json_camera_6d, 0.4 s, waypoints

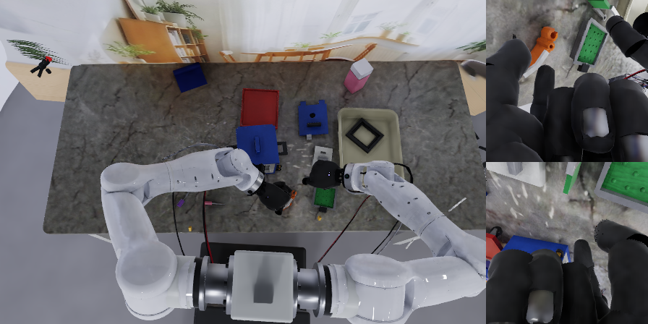R 247 69 1243, -15 47 87, 82 56 -16, 15, tips -5 -132 208, 1 -147 195, -25 -123 111, 3 -113 108, 6 -116 93. L 117 110 1227, 7 11 99, 81 57 -13, 18, tips 20 141 195, 29 163 185, -4 137 98, 19 125 96, 23 129 78. Camera 1277, 0 -34 -94
{"right": {"position": [0.247, 0.069, 1.243], "rotation": [0.559, -0.689, 0.462, 0.816, 0.555, -0.159], "gripper": 0.015, "thumb": [-0.005, -0.132, 0.208], "index": [0.001, -0.147, 0.195], "middle": [-0.025, -0.123, 0.111], "ring": [0.003, -0.113, 0.108], "little": [0.006, -0.116, 0.093]}, "left": {"position": [0.117, 0.110, 1.227], "rotation": [0.579, -0.814, 0.050, 0.812, 0.570, -0.127], "gripper": 0.018, "thumb": [0.020, 0.141, 0.195], "index": [0.029, 0.163, 0.185], "middle": [-0.004, 0.137, 0.098], "ring": [0.019, 0.125, 0.096], "little": [0.023, 0.129, 0.078]}}

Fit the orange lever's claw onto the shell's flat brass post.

{"right": {"position": [0.248, 0.068, 1.242], "rotation": [0.559, -0.689, 0.461, 0.816, 0.556, -0.159], "gripper": 0.018, "thumb": [-0.004, -0.133, 0.207], "index": [0.001, -0.146, 0.194], "middle": [-0.025, -0.123, 0.111], "ring": [0.003, -0.113, 0.108], "little": [0.006, -0.116, 0.093]}, "left": {"position": [0.131, 0.131, 1.238], "rotation": [0.674, -0.738, -0.014, 0.731, 0.670, -0.127], "gripper": 0.021, "thumb": [0.020, 0.141, 0.195], "index": [0.029, 0.163, 0.185], "middle": [-0.004, 0.137, 0.098], "ring": [0.019, 0.125, 0.096], "little": [0.023, 0.129, 0.078]}}
